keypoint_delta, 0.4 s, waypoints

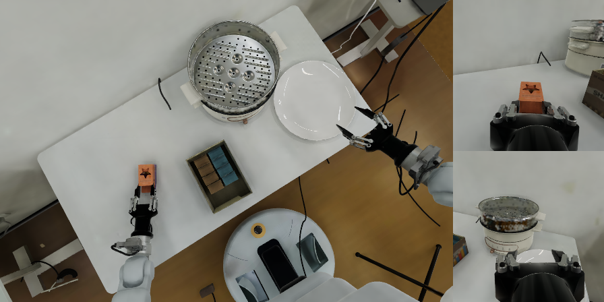R 347 791 202, -58 45 67, 71 -12 69, 71. L -294 1009 14, -6 36 93, 100 0 6, 45. Camera 1059, -1 99 13, 100 1 0

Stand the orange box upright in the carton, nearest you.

R500500500497501496503500503 L491431500519526482532500508
